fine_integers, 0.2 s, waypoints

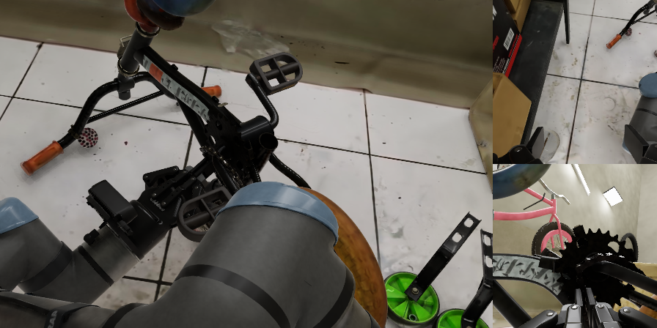R 588 -110 238, 56 -75 34, -83 -52 21, 9. L 381 382 424, 48 -3 -88, -3 -100 1, 87. Camera 4 -4 907, 65 -19 -74, -13 -98 14
58795,-11026,23850,13394,-4902,16976,854,38122,38230,42374,30228,-427,7749,8721

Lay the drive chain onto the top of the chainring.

61125,-9590,27830,14148,-9047,17902,1,38122,38230,42378,30229,-427,7750,8722
